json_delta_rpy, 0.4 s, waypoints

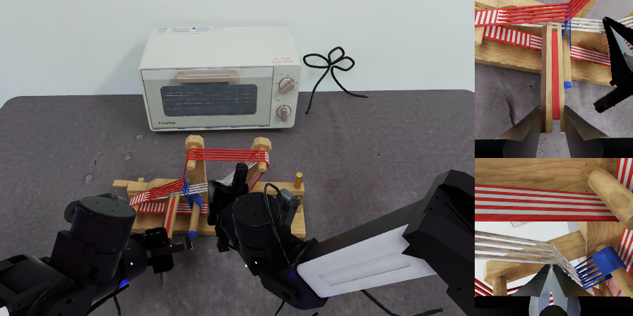R 406 61 124, 90 42 -14, -25 23 -94, 0. L 294 140 108, 69 -31 -66, -6 -93 37, 21. Camera -38 32 606, 73 -3 -69, -3 -100 0

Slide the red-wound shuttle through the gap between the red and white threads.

{"right": {"position": {"x": -0.1, "y": 0.2, "z": 0.0}}, "left": {"position": {"x": 11.2, "y": -2.2, "z": 1.4}, "rotation": {"roll": 0.0, "pitch": -0.4, "yaw": -0.6}, "grip": 0.11}}
